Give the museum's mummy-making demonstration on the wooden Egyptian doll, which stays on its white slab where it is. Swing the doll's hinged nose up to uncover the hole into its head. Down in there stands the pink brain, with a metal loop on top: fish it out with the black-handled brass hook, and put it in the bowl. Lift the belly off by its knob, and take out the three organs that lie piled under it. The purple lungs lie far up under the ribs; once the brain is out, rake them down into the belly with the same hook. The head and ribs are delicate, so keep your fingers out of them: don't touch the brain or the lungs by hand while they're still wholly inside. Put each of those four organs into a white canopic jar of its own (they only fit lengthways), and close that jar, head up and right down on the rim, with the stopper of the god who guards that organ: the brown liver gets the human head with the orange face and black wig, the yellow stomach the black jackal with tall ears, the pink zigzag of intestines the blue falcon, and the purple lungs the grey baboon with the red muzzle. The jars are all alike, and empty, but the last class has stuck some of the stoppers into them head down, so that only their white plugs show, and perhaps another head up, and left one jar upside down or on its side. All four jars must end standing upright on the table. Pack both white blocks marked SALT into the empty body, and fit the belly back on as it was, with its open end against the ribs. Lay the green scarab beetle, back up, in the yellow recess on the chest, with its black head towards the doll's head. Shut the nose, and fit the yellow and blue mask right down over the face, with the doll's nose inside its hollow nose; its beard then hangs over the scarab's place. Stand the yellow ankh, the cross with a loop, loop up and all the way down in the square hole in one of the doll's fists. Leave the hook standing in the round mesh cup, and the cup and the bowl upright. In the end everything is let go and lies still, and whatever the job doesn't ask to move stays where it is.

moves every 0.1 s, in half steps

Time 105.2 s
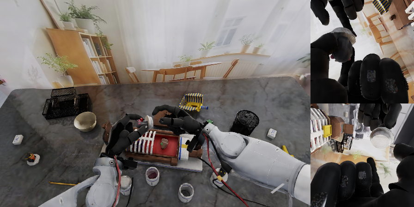C549 R500625343411459482536459417048e594591264 L488623337590475536468521592025e401608239

R522502507
R522504510
R519502507
R517502506
R517502506
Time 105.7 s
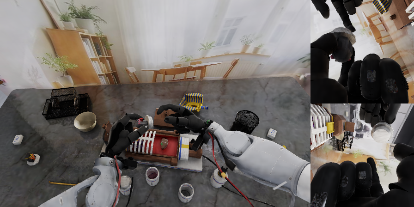C549 R504625344411459482536459417048e595591264 L488622338590475536468521592025e401608239

R517502506
R515502507
R510500504
R503500502
hold
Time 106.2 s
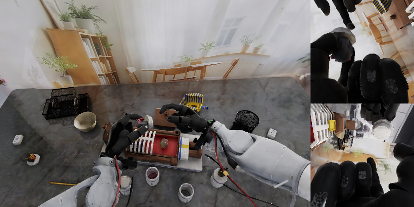C549 R507626345411459482536459416048e595590264 L488622338590475536468521592025e400608239

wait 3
R501508498510494488500 L483510489499502509490
R501516498520490477500 L467518477498504518490
R503516499523490475500 L461524468498506522490
R503516499524490473500 L463524465499506521490
R503518499524490473500 L464524467499506521490
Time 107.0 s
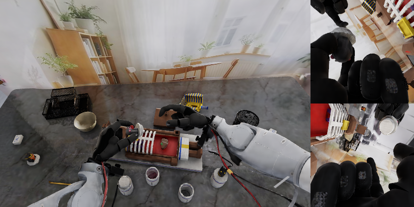C549 R506630344407483468536467413048e595588267 L479627332594490534468516593025e392602236

R504518500524490473500 L464526467496506521490
R503518499523488475496 L462524471496506521490
R503516499525488476500 L463524472496506521490
R500516500527488477500 L464524475499506521490
R499516497527488477500 L463524476499506521490
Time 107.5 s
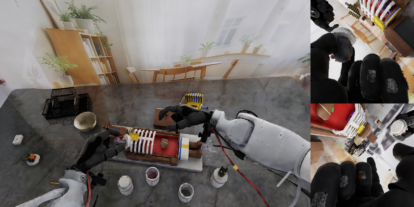C549 R507634344411513457540480410047e595585269 L468633326595509529470512595025e383592233

R499518497526488478500 L462526481496506521490
R499516497526486478500 L463526484496506521490
R499516497527486480495 L463524484498506522490
R498514499527486480495 L462524485498506522490
R498516496527484480500 L463524488497506519490
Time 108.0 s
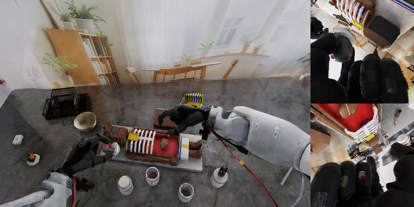C549 R507639343422542454548493413042e595583272 L458639323593528524472509596025e377584232

R498516496526484481500 L462524492497506519490
R498516496526482481500 L461526494498506522490
R498516496526482481500 L460526496498504522490
R497514498527482484500 L459524497498504522490
R498516496527480484500 L460524500498506522490
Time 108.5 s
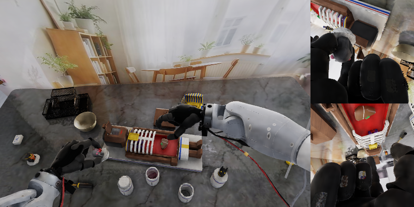C549 R507644342439566456562505422042e593581274 L448645322587546519476505597025e374577232

R498516496525480483495 L460524503499506521490
R499516497525480483495 L460524503499504521490
R498516496527480484500 L459526505496504521490
R496516495525480483500 L460526507496506521490
R496516495525478483500 L457524511498506522490
